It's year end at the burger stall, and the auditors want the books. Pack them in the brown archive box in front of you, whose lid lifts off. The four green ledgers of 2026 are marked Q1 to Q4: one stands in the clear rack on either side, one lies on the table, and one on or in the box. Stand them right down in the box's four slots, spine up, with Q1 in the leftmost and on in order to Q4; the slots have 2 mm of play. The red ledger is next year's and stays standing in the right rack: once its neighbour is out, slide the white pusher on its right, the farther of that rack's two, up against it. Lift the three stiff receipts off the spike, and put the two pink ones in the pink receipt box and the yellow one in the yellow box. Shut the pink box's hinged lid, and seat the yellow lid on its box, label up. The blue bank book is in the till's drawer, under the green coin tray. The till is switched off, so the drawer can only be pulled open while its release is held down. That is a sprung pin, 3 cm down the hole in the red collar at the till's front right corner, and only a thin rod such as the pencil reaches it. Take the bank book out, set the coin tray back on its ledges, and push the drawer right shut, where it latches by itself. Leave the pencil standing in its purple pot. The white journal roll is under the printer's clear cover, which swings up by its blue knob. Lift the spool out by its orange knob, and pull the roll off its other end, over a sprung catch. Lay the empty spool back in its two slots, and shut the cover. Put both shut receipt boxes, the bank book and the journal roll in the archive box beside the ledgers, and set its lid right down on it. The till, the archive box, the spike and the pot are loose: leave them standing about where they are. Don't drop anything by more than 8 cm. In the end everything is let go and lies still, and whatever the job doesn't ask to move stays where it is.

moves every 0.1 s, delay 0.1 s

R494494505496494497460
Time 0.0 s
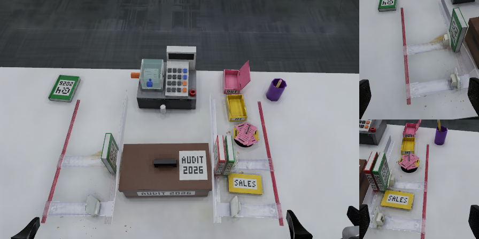C557 R563611276496555583600497507100 L424618276504562578599508489100

R488489510493487494460
R483484516491482492460
R480482519491480491473
R478482522492480491486
R477483524492480491500
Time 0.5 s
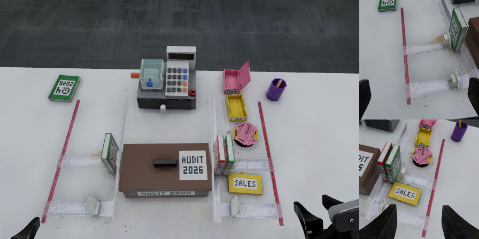C557 R558608280486566574596492526043 L424618276504562578599508489100

R475485526493479491500
R474487527493479492500
R472490528494479492500
R470492529494478492500
R467496530494478492500
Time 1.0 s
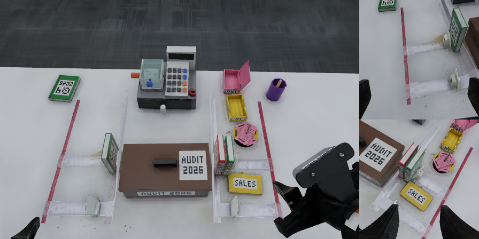C557 R548604289475578558583486553041 L424618276504562578599508489100

R465498530494478493500
R464502530494479494500
R463505529495479494500
R472504521497485496500
R472506519498485496500
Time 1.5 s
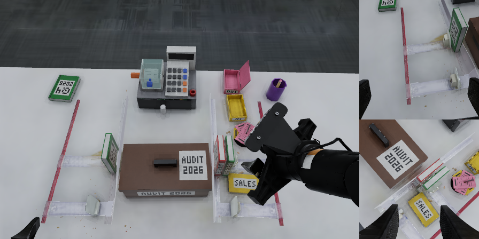C557 R534607301469587539561487578041 L424618276504562578599508489100

R469509520497484496500
R472508518498486497500
R470511518497486497500
R468515517496485497500
R469513516497486497500
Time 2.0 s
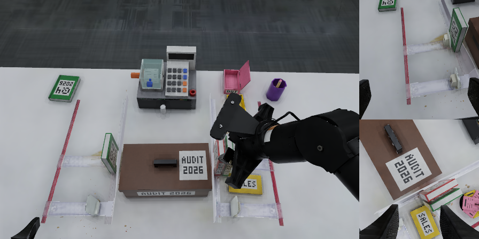C557 R524612306468591527545490589041 L424618276504562578599508489100

R468516514497486497500
R466519514497485497500
R467520513497485498500
R466523511497485498500
R466524509497485498500
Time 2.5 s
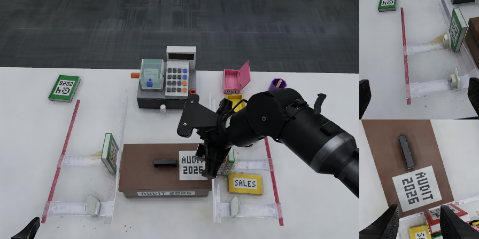C557 R511622311469594512524496597041 L424618276504562578599508489100

R468524508498486498500
R476517506499490499500
R480514505499492499500
R482512504499493500500
R483512503499493500500
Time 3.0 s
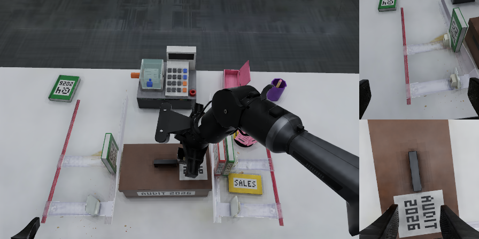C557 R503630312471596504511499599041 L424618276504562578599508489100

R485511503499494500500
R487508503500495500500
R488506503500496500500
R489505503501496501500
R490506503500496501500
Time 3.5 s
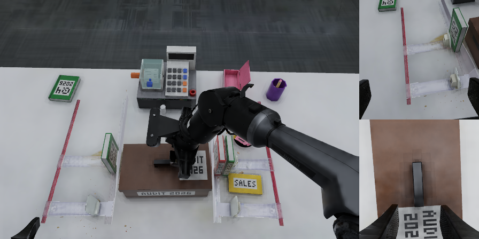C557 R498635312472596500504502600041 L424618276504562578599508489100

R490506502500496501500
R491505502500497500500
R493502502
R495500503
R496499503
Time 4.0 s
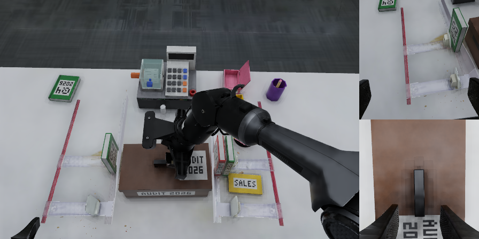C557 R496637312473596498501503600041 L424618276504562578599508489100

R497499502
R497500502
R498500502
R498500501
hold
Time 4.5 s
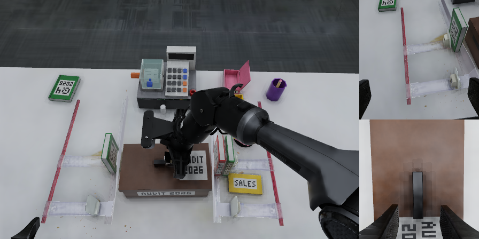C557 R496637313472596498500502600041 L424618276504562578599508489100

hold
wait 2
R497508500
R495515499
R494519499500499501500
R496516497
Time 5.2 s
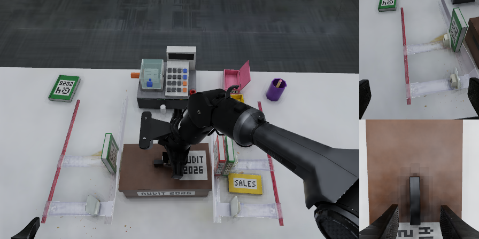C557 R494640313472596499499501600041 L424618276504562578599508489100

R497514497
R498513497
R498513497
R499511496
R499510496
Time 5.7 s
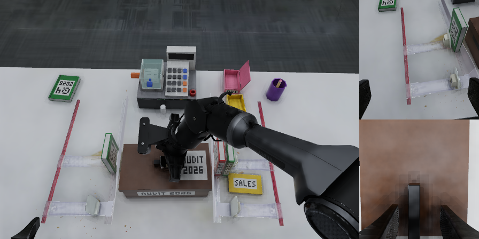C557 R492644313471596499499500600041 L424618276504562578599508489100

R500510496
R500510497
R500509497
R500507497
R501505496
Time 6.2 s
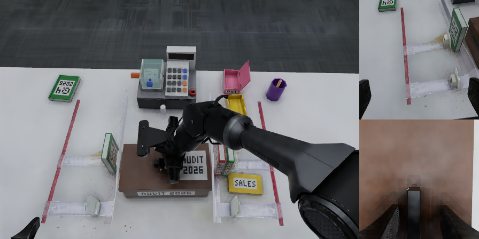C557 R492646313471596499499500600041 L424618276504562578599508489100

R502504496
R502503496
R502503496498501499465
R502503496499501499465
R501502497499501499479
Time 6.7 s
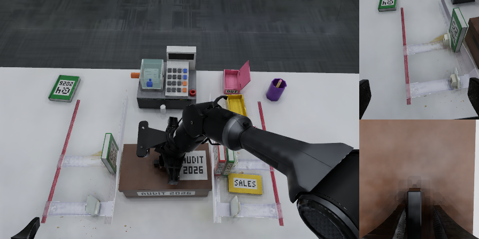C557 R492647313471596499499501600020 L424618276504562578599508489100

R501501499499501500494
R502501499499501500494
R502501499499500500494
R501501498
R501501498
R501501498
R501501498
R501501498
R501501498
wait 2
R500491499
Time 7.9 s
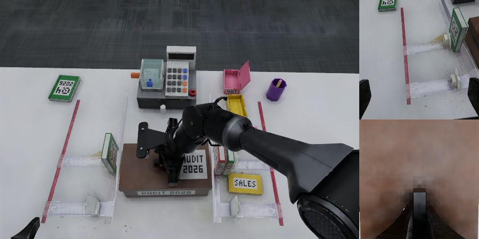C557 R492647312471596499499501600012 L424618276504562578599508489100

R500482499
R500473499
R500465501
R500457503503499501490
R500452504504499502490
R504449506506501503490
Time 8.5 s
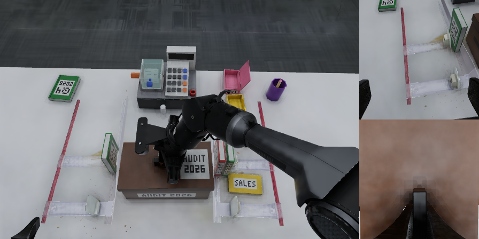C557 R492639310472596495500505600012 L424618276504562578599508489100

R507447509508502504490
R520445513509507506490
R532444515510511507490
R540458516509513505490
R543475515506514503490
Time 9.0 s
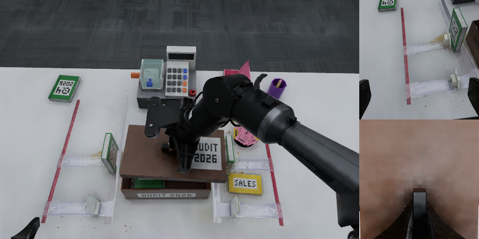C557 R500623312467595502507500600012 L424618276504562578599508489100

R544488514504514502490
R530491511503510501490
R529492511504509501490
R532493513504511501490
R539496514504513501490
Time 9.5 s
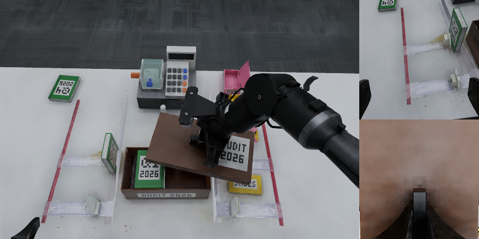C557 R516622315468595507526501597012 L424618276504562578599508489100

R528493514505509501490
R528493515506509501490
R532493516506510501490
R539495518506513501490
R528494515506509500490
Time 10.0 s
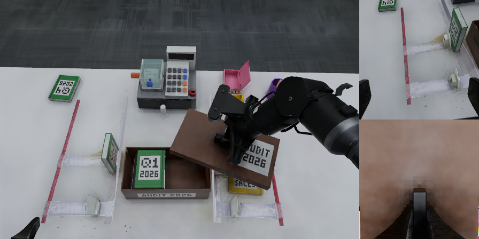C557 R531625318470595510541503591012 L424618276504562578599508489100

R528494516506509500490
R533494516506510500490
R541496518505513500490
R530494515506509499490
R531494516506509499490
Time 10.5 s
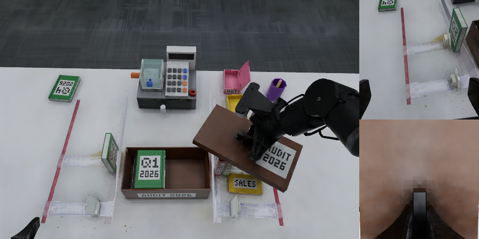C557 R542628320472595513554504584012 L424618276504562578599508489100

R535496516505510499490
R543497518505513498490
R531496515505509498490
R532498515504509498490
R537500516503510498490
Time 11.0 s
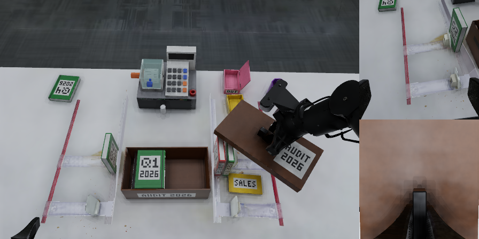C557 R555629323474595518565504576012 L424618276504562578599508489100

R545502517503513498490
R533499516504509498490
R534498517504509497490
R538498517504510497490
R547499519504513497490
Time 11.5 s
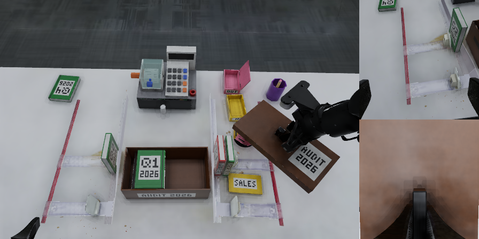C557 R569633325477595519577506564012 L424618276504562578599508489100

R536496517504509496490
R537496518504509496490
R541498518504510496490
R549500518503513496490
R538497516504509496490
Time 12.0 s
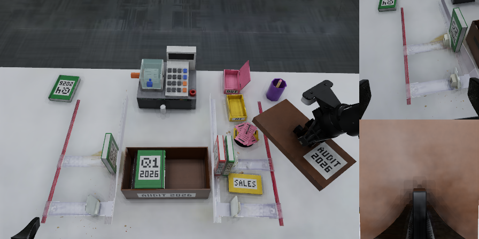C557 R581636328479596521585507553012 L424618276504562578599508489100

R535504515504508495490
R536511515503509495490
R540518516503510495490
R536525514503509496490
R530528513504506496490
